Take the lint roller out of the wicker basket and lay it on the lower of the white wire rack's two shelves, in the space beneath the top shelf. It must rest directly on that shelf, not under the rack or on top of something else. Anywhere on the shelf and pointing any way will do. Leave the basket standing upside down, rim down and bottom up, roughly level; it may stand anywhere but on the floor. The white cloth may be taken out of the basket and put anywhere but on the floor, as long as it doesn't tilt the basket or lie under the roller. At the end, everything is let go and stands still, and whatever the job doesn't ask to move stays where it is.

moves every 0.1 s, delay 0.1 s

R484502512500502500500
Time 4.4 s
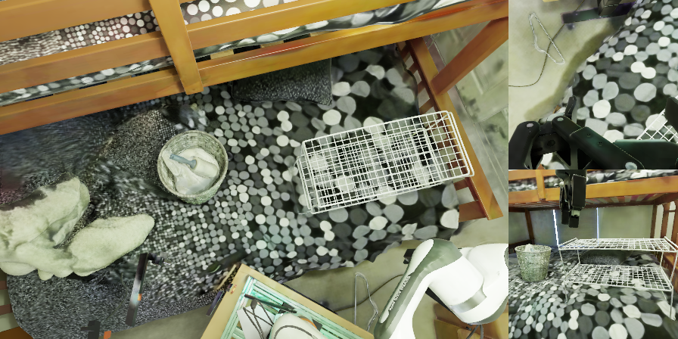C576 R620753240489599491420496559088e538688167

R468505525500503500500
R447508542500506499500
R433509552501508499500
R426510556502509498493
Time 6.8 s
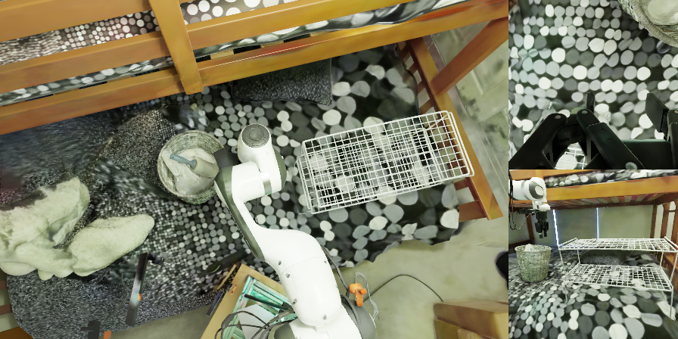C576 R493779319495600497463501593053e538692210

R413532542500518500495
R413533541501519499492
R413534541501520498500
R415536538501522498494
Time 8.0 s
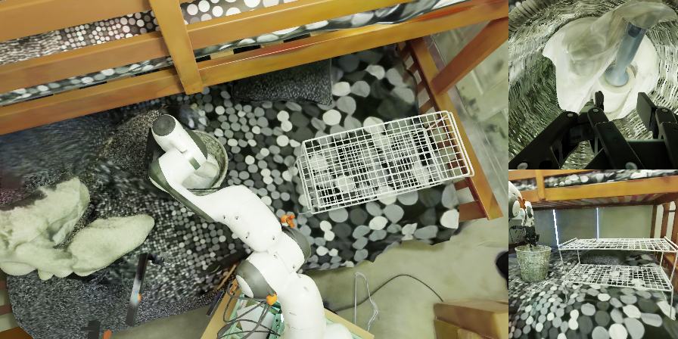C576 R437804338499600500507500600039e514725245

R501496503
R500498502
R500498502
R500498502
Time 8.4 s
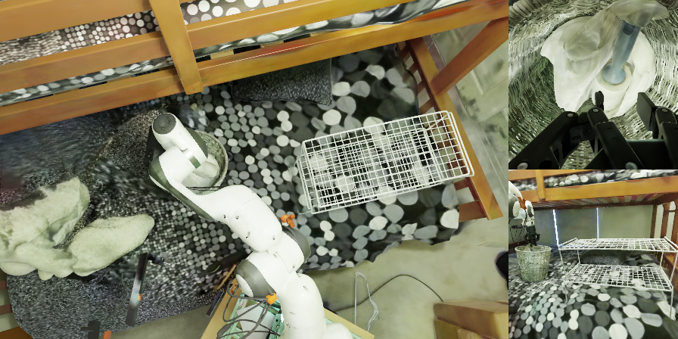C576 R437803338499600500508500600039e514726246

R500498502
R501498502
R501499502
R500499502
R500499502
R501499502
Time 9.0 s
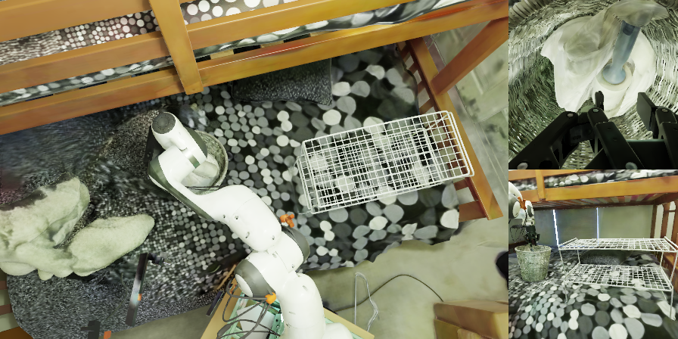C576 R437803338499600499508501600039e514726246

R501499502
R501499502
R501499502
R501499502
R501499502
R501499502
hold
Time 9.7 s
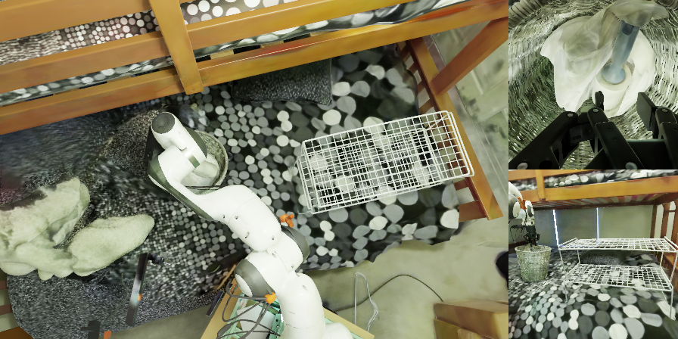C576 R437803338500600499509501600039e513727246

hold
hold
hold
hold
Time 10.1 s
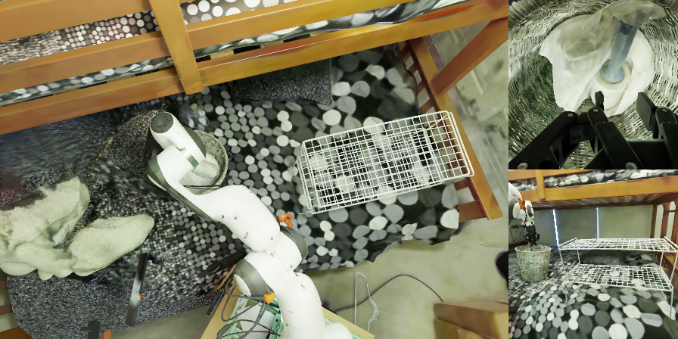C576 R437802339500600500509500600039e513727246

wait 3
R494510502498500502500
R488521505496499503500
R482534508494499505500
R477545510493499506500
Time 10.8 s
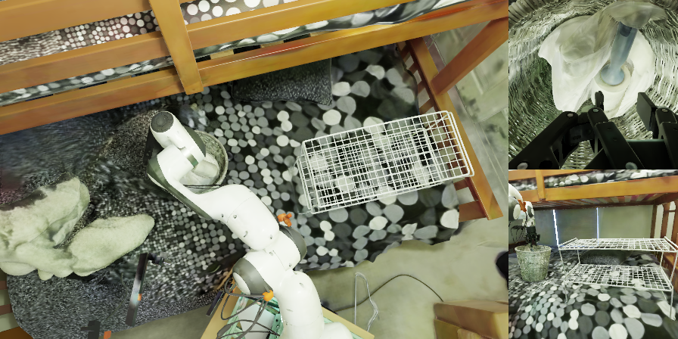C576 R435806339500600498510502600039e511732247

R477547509494499506500
R479545508495498506500
R483535505496498506500
R487526503497498506500
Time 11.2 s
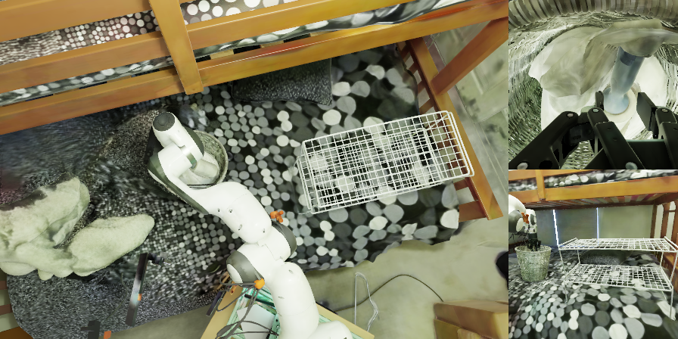C576 R431821341498600493510507599039e507743251

R490513501498498505500
R491505500498498505500
R491500500499498505500
R491498501499498505500
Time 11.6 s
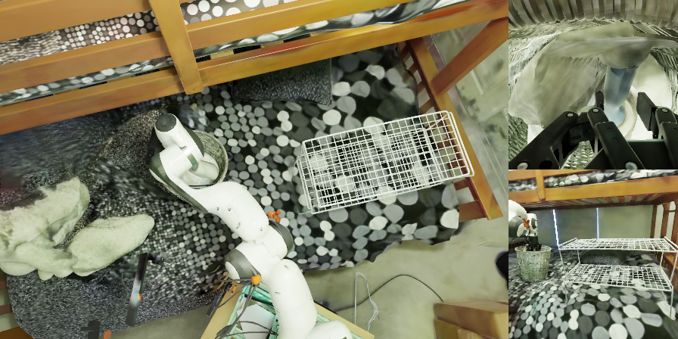C576 R430825341498600492510508599039e505748251

R492498500499498505460
R493499500499498505460
R493500500499498504463
R494500501499498504473
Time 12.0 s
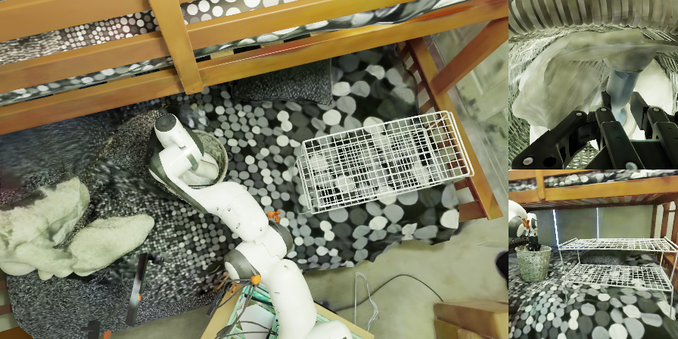C576 R430825341497600492510508599024e505748251

R495500501499498504478
R495499501499498504478
R495499501499498504478
R495499501499498504490
R495499501499498504490
R495499501499498504490
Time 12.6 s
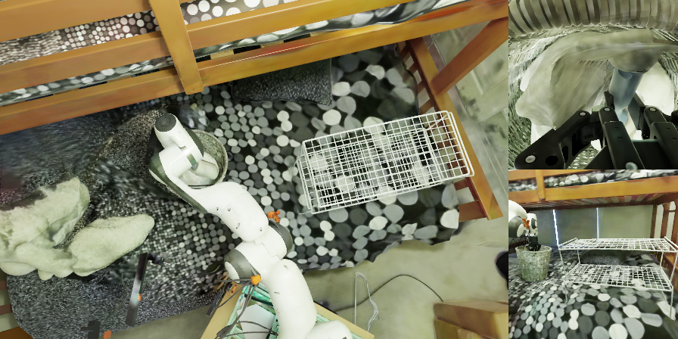C576 R430825341497600492510508599022e505748251

R495499501500498504490
R495499501500499503490
R495500501
R495500501
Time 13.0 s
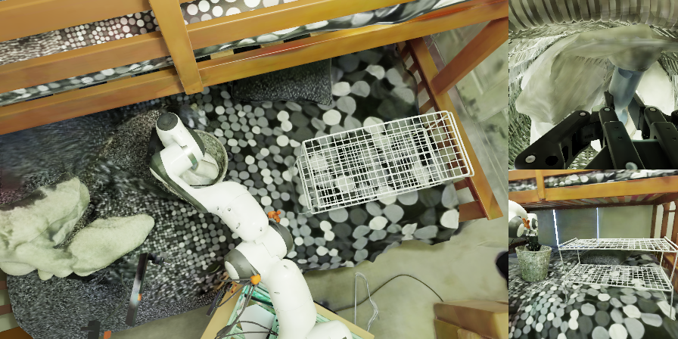C576 R430825341496600491508509599022e505748252

R495500501
R495500501
R495500501
R495500501
R495500501
R496500500
R498500500
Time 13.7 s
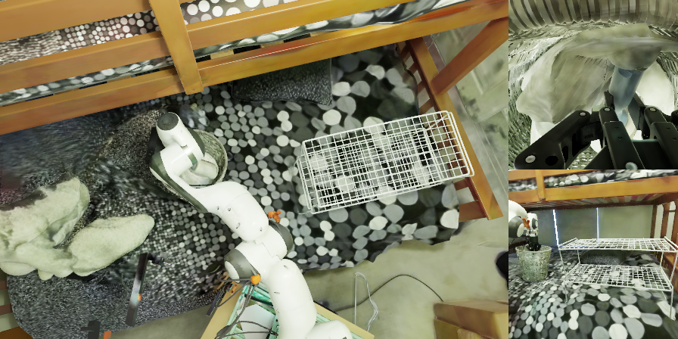C576 R429825342495599491508509599022e505748252

hold
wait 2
R503487499501500502490
R506474498501500504490
R513452496502502507490
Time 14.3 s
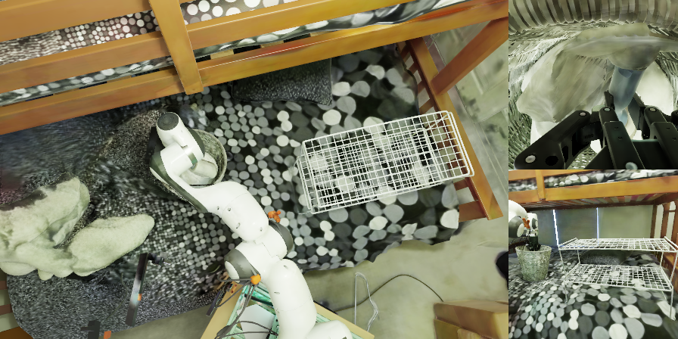C576 R428824342493599492508508599022e506747251

R520432492502503509490
R524419485503506508490
R526415478503507506490
R522412461504510504490
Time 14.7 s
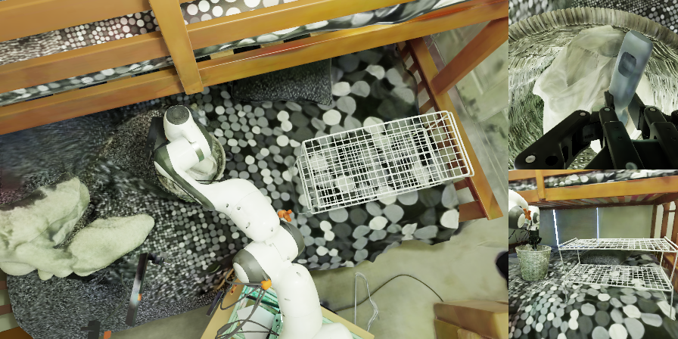C576 R428807345479598497512506599022e513735250

R517412448504513503490
R514416437504514502490
R515420431504515501490
R527434429503513496490
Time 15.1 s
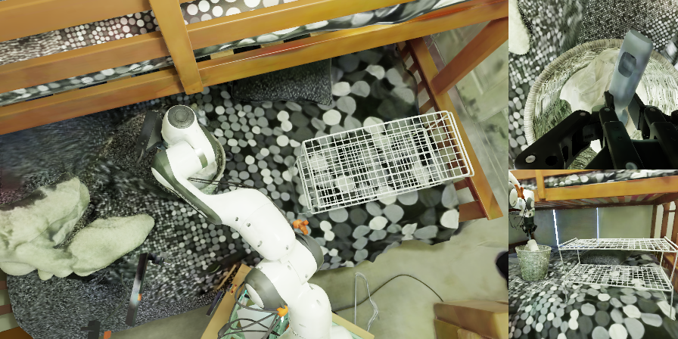C576 R427778337469595504521503598022e521714239

R537447430502511492490
R556463429501507484490
R571474427499504479490
R589487423498500471490
